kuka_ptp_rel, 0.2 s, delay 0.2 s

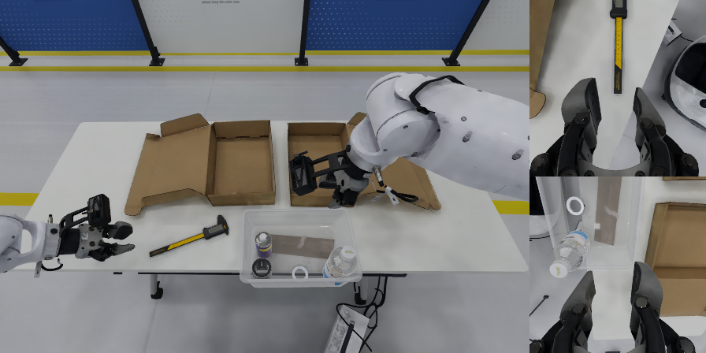R joints 18 -54 -11 -90 1 -41 71, 455 -112 263, 3 22 -98, 100 7 4, 41. L joints 46 -15 -27 -77 52 -56 10, 412 373 122, 31 -69 -66, -91 -41 0, 37. Camera 146 17 766, 58 2 -81, 1 -100 -2

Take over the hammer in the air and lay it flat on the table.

END
